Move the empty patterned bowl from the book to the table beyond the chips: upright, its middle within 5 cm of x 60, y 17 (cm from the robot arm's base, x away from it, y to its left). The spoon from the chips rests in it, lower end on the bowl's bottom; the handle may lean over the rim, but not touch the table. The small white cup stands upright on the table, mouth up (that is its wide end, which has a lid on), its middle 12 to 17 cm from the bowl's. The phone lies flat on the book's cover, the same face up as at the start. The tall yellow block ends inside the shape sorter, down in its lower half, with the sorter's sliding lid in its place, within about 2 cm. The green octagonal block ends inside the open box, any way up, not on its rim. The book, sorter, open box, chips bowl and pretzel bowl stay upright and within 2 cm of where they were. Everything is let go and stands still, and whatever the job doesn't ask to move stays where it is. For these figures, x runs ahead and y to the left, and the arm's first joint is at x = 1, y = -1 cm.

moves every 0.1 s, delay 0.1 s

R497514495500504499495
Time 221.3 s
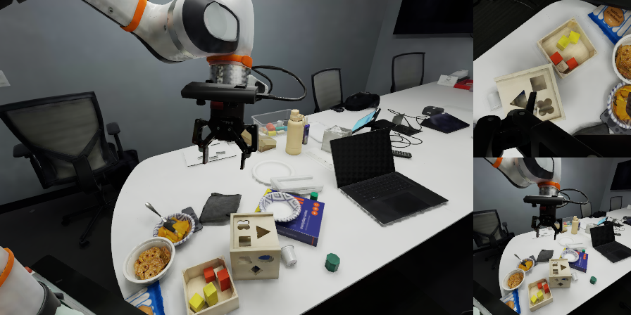C531 R490571352487594469404495527088e416464296

R494527489501508499495
R492538485501510499500
R491543482501512499495
R490545482502514498495
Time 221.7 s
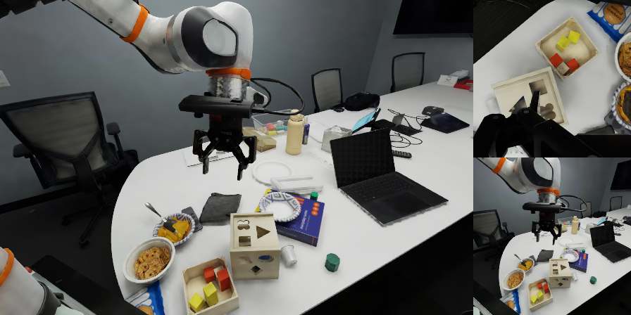C531 R489578349486594470405497532082e417464296

R490543483502514498500
R489543483503514498495
R489543484503514498495
R489542484503514499500
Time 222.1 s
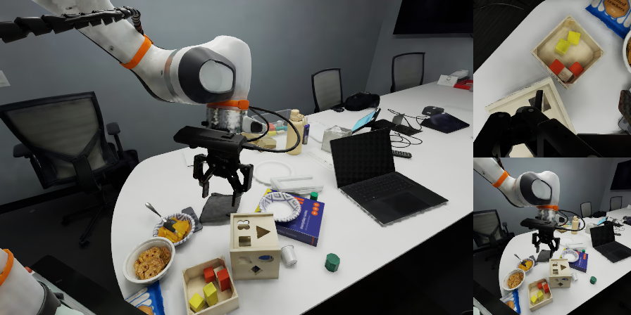C531 R486593343485595473411499545073e418465297

R489542484502515499495
R489543483502515499495
R490542484502514498500
R490543484502514498495
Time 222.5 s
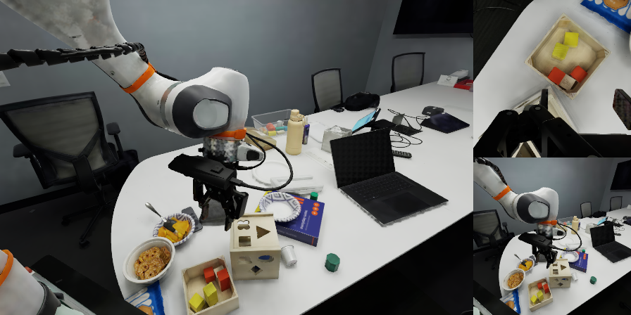C531 R483605339483596476416499555068e420465299

R490543483502515498495
R491542483502515499500
R491543483502515499495
R492543483502514498495
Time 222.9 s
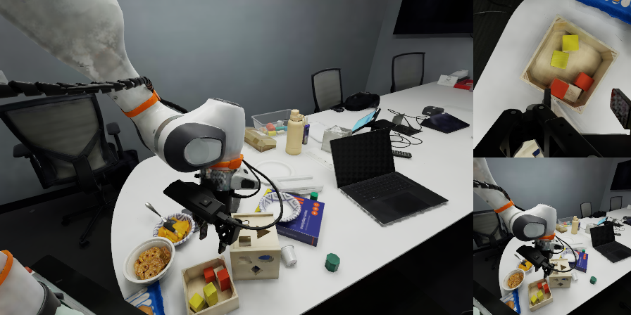C531 R480618334482596480424499565062e425467303

R493541483501513498500
R495530487500510499500
R496525489500509499495
R497521492501508499495
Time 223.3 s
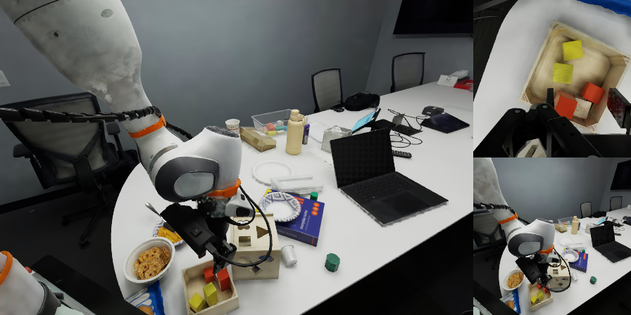C531 R478630329482597483432500573057e430470310

R497519493501508499500
R497517493501507499500
R497515494501505500500
R497513496501504500500
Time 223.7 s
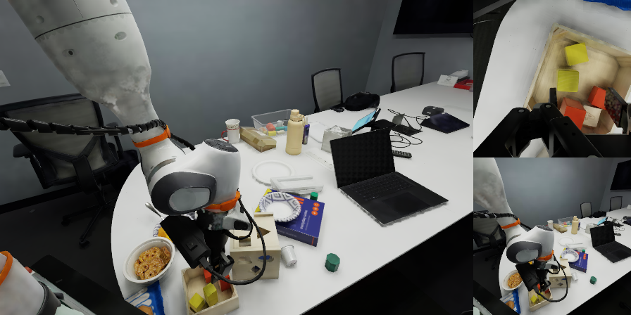C531 R477635327482597485437501578053e433472313

R497511497501503500500
R497510497501503500500
R497510497
R498509497502502500500
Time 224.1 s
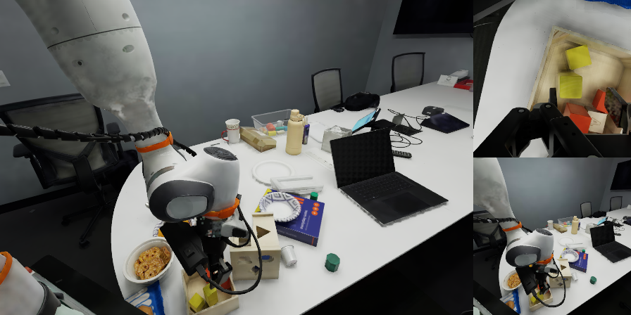C531 R476638326482597485440501580053e436474315

R499506498
R499504499
hold
hold
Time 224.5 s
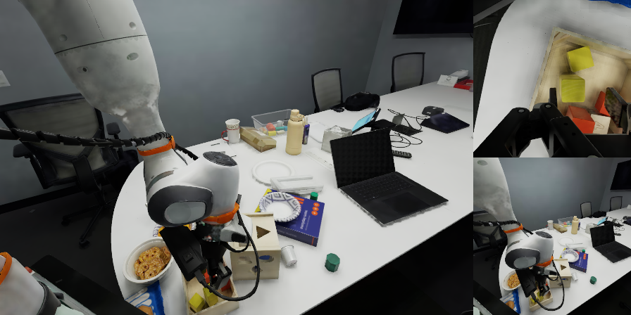C531 R476640325482597486441501581053e437475316

hold
hold
hold
hold
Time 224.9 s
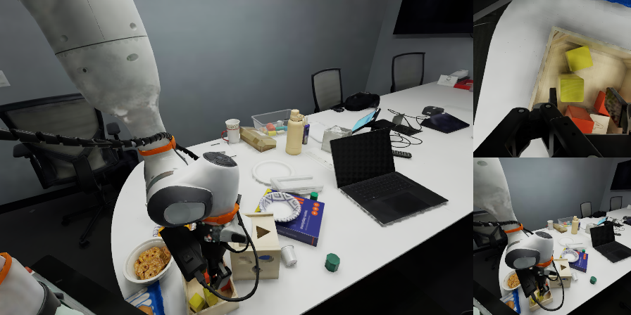C531 R476640325482597486441500581053e437475316

hold
hold
hold
hold
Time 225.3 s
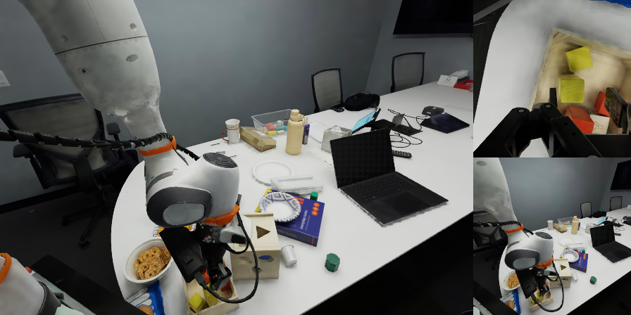C531 R476640325482597487441500581053e437475316

R500506500
R500512500
R500518500
R501521499
R502518499
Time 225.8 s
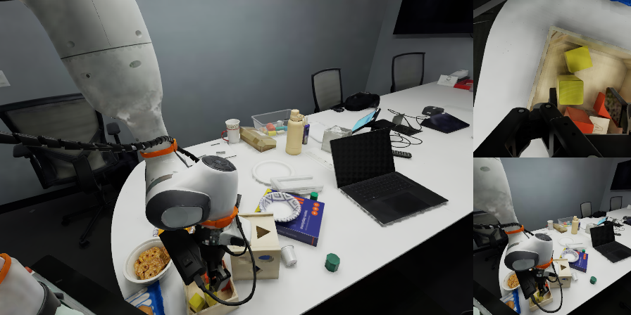C531 R475642325482598488441499581053e439476317

R504517500
R505515501
R506514502
R506513502
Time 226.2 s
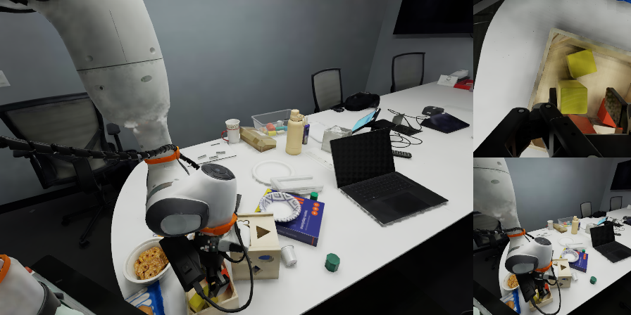C531 R475647325482598487441500581053e442479320

R505510502
R505509503
R505509503
R505507503
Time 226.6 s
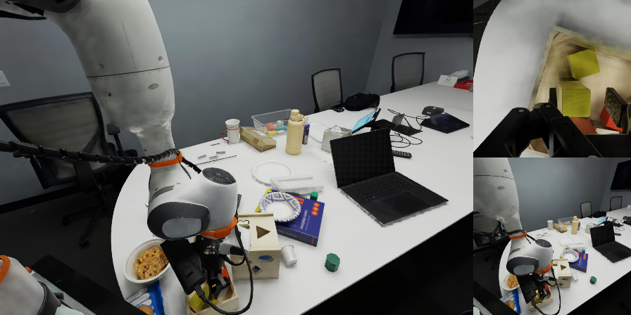C531 R475649325482598487441500581053e444481321

R505506502
R505505502
R505505502
R504505502
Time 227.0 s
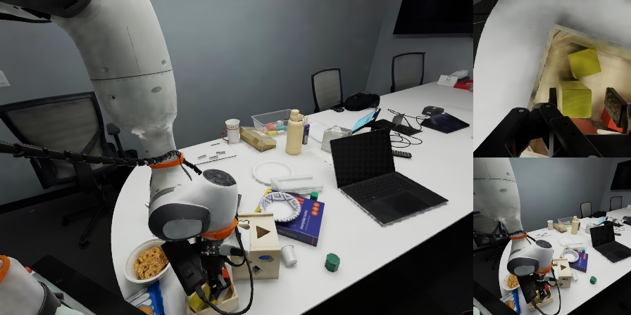C531 R475650325482597487441500581053e445482321

R504505502
R504504502499499500460
R504503502499499500460
R505503502499499500460
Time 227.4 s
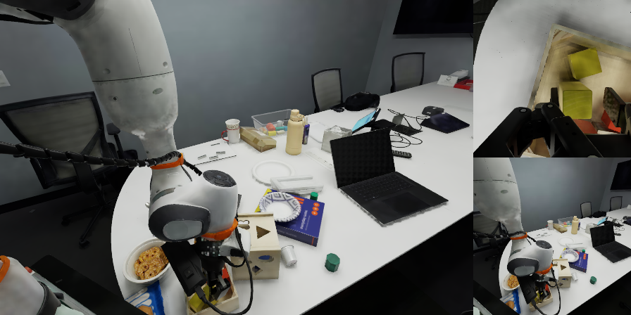C531 R475650325482597487441500581045e446482322

R505503502500499500461
R504503502499500500470
R503503502499500500472
R502503501499500500472
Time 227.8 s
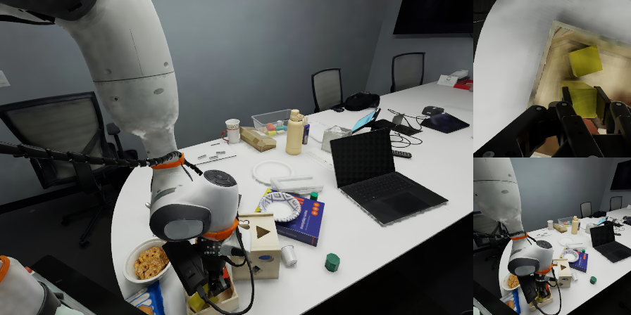C531 R475650325482598487441500580029e446482322

R502502501499500501472
R502502501
R502502501
R501502500
R501502500
R501502500
R501502500
R501502500
R501502500
R501502500
R501502500
R501502500
R500502499
R500502499
R500502499
R500502499
R500502499
R500502499
R500496499
R500489499
R500481499
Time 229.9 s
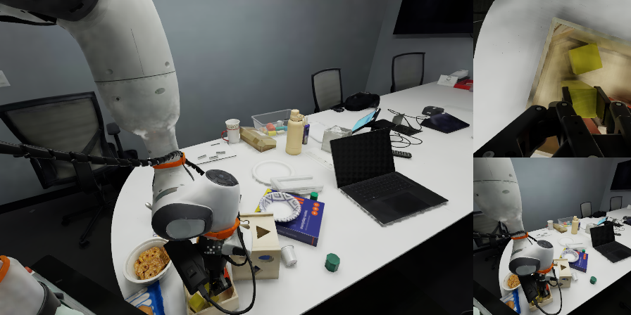C531 R476650326482597487440500580028e445482322

R499474499
R497463499
R496455499
R494445500501499500490
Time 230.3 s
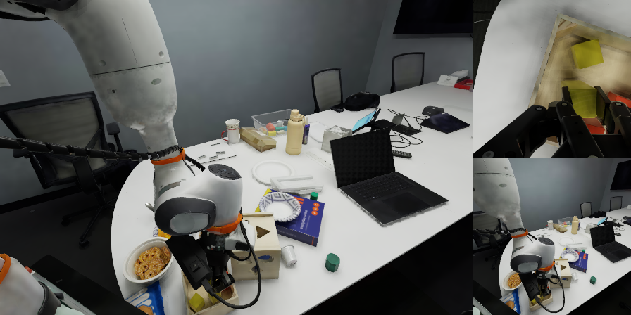C531 R478645326482597485439501579028e441479320

R492438500501496500490
R492434502501489501490
R492434504502483501490
R494437505502479501490
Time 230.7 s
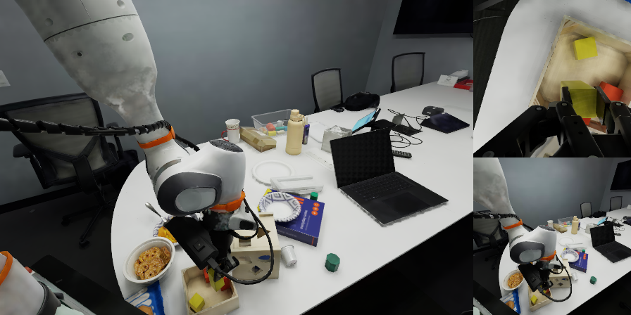C531 R481632327484597483432501574028e433472312

R496440506502477501490
R499446507502475502490
R504450508501474502490
R512460513501473502490
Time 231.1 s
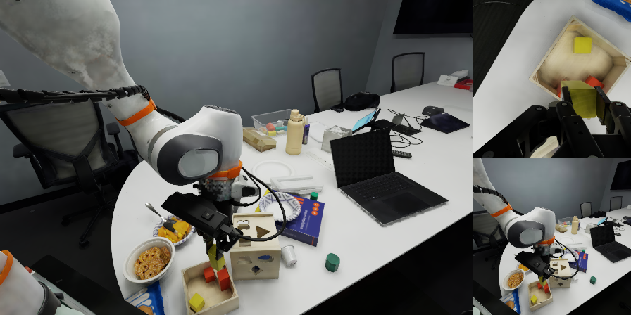C531 R483615331488597481415500553028e423466300

R519469518500473501490
R525482522500473501490
R529492525499473501490
R522498518498480501490
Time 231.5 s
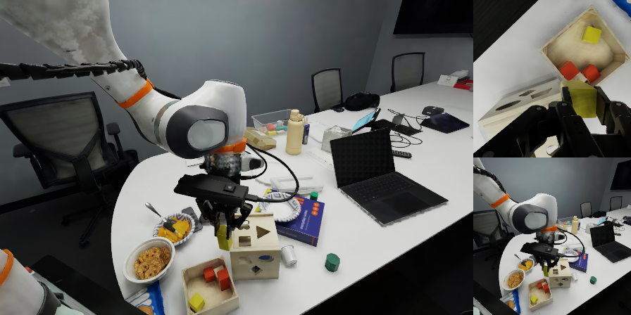C531 R489608337492598481405499531028e421465299

R523504518497481502490
R522505519497482502490
R522505519498483502490
R516510516499488501490
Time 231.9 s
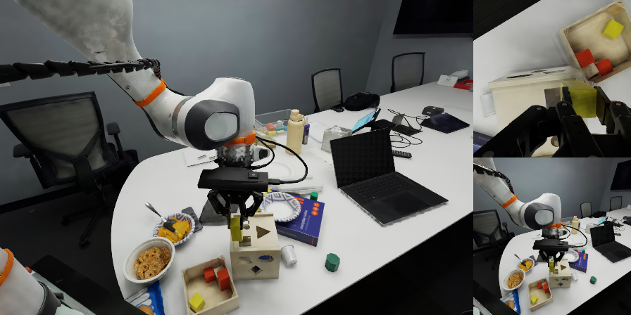C531 R497609343496598478401499511028e425467305

R510513511499492501490
R505515507500495501490
R503513505500496501490
R501511504
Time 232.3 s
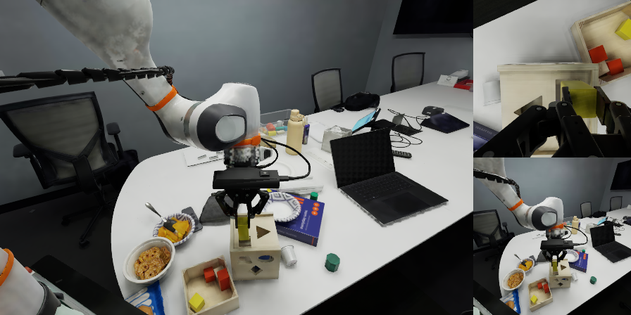C531 R501613346498597476400498502028e429470311

R500509504
R500508503
R499508503
R499508502
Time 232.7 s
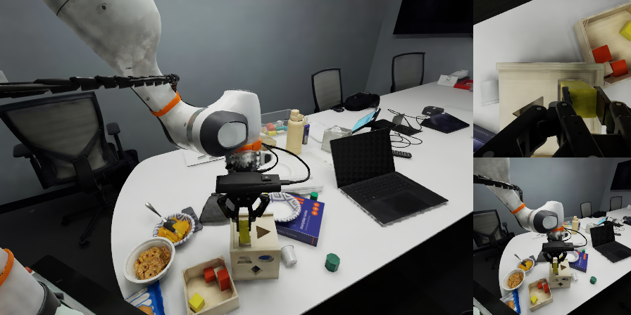C531 R501616346498597476400498500028e431472314

R499506502
R498503502
R498501502
R498499502
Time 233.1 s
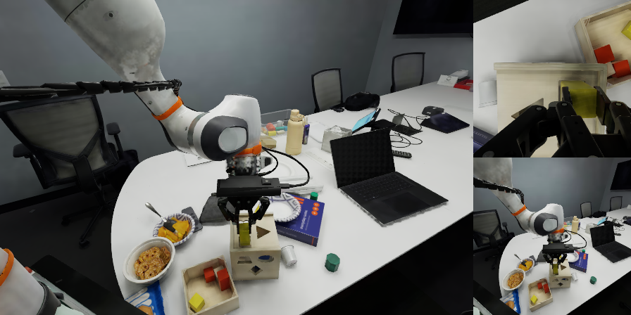C531 R501618346498597475400498500028e432472315

R499498502
R499498502
R498498502
R498498501
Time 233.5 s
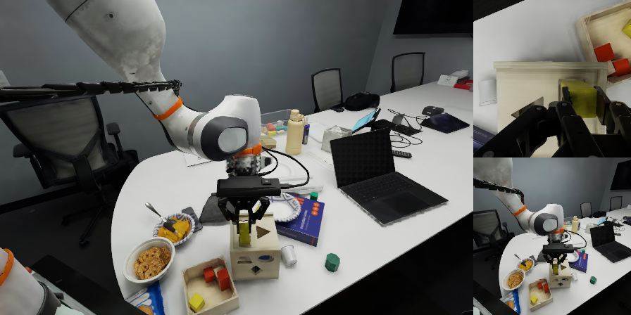C531 R501618347498597476400498500028e432472316

R499498500
R499498499
R499498498
R499498499
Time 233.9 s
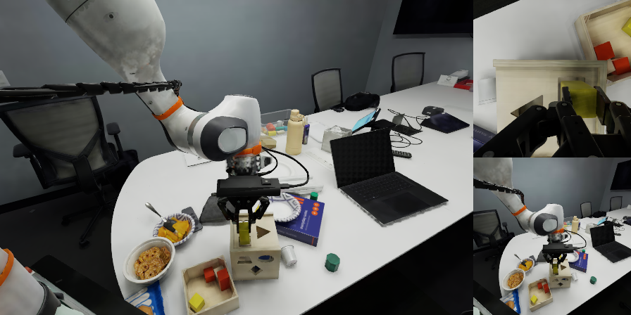C531 R501618347498597476400498500028e432472315

R499498499
R498498499
R498499499
R497500499
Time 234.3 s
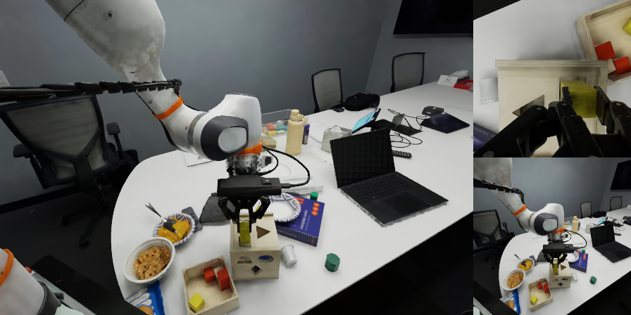C531 R502618347498597477400498501028e432472315

R497500499
R498500499
hold
hold
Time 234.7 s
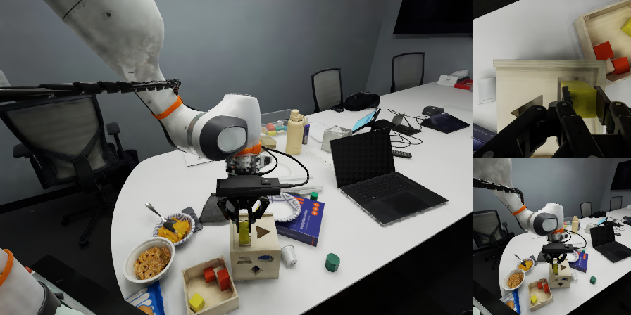C531 R501618347497597477400498500028e431472315

hold
R500502500
R500505500
R500507500
R501509501
R502513502
R503516502
R504519502
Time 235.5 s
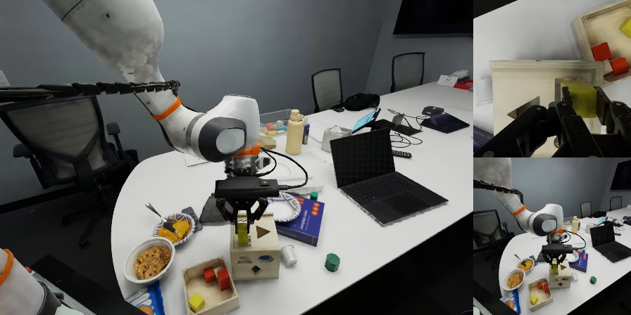C531 R500619347497597477400497500028e432472315

R505521502
R505524502
R504524502
R503527502
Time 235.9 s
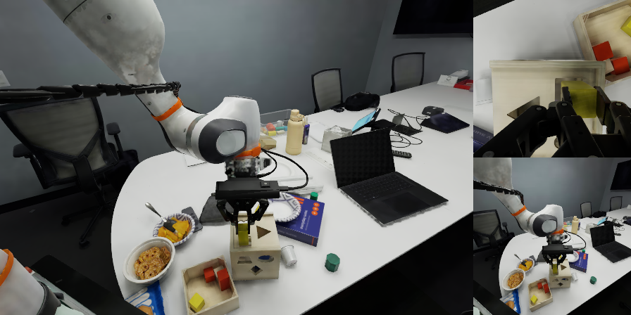C531 R501619347497597478400497501028e432472315

R502530502
R501533502
R501535501
R500535501
R499535501
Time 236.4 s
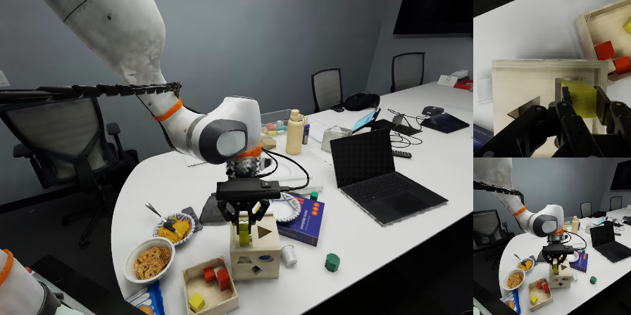C531 R501619347498598478400498501028e432472315

R499535501
R498535501
R498535501
R498535501
R498535501
R498535501
R498535501
R498535501
R498535501
R498535501
R498535501
R500500500500500500490
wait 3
R500499500
R501497500
R502497500
R504497501
R503498500
R503498500
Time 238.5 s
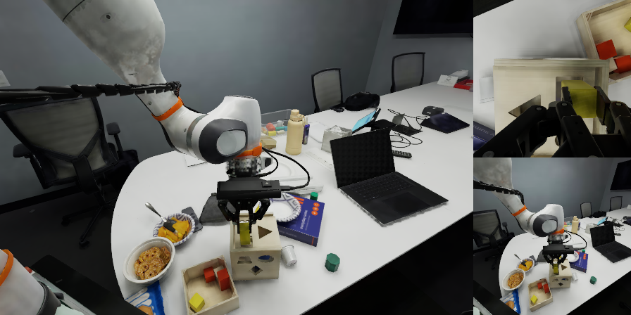C531 R502619347498598479400498500028e432472315

R503499500
R503499500
R503499500
R503499500
R503499500
R503499500
R503499499
R502500499
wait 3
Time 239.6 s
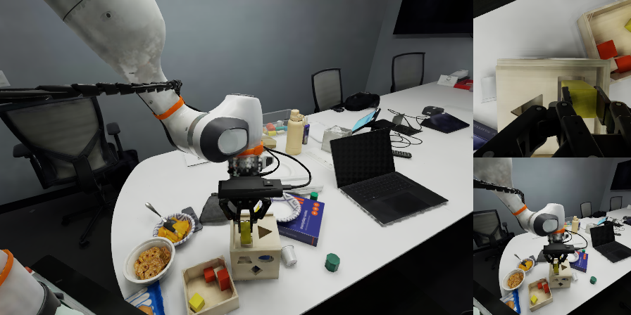C531 R502618347498598479400498500028e432472315

hold
R501502501
R502504501
R501505501
R501507501
R501507501
R501507501
R502508502
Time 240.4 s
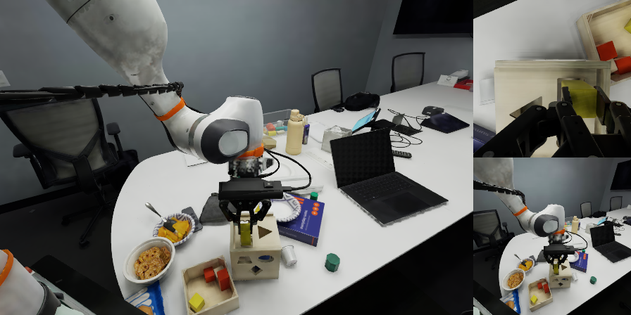C531 R502619347497598478400497501028e433473315

R502508502
R502507503
R503505503
R503504504
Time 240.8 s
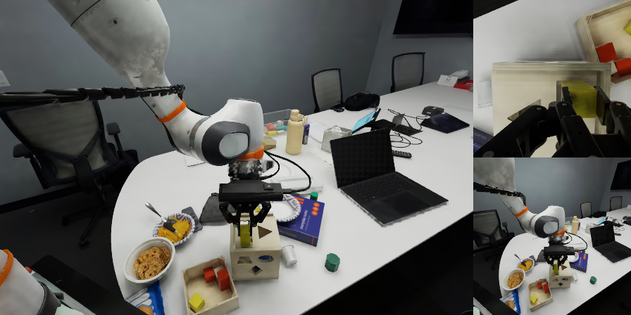C531 R502620346497597477400497501028e433473316

R503503504
R502503503
R501502502
R500501501
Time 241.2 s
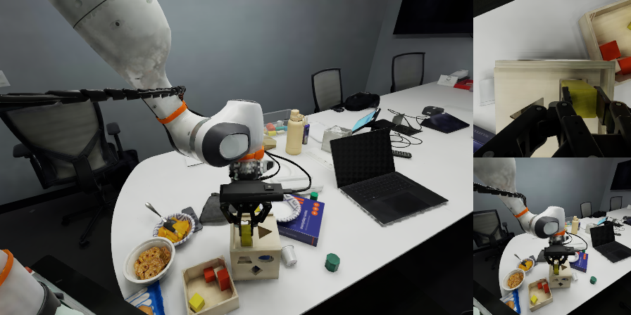C531 R503621347498598478400498501028e433474317

hold
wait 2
R497504501
R495508501
R494512501
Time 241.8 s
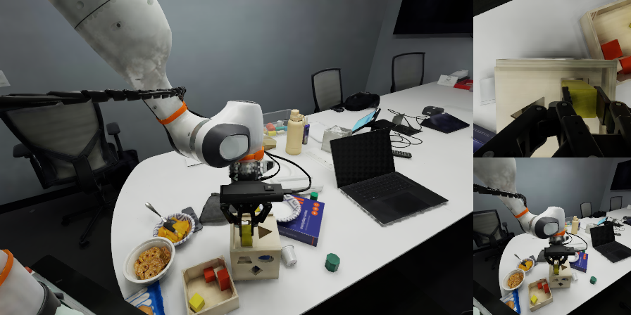C531 R503622347498598479400498500028e434474317

R494513500
R494512499
R495511498
R496511498
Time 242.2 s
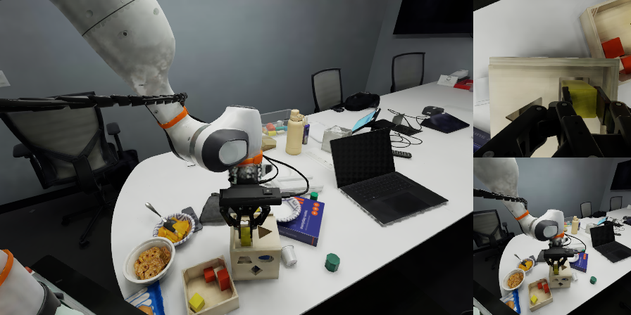C531 R502625348498598478400498500028e435475319

R497511498
R497509498
R497506498
R497503498
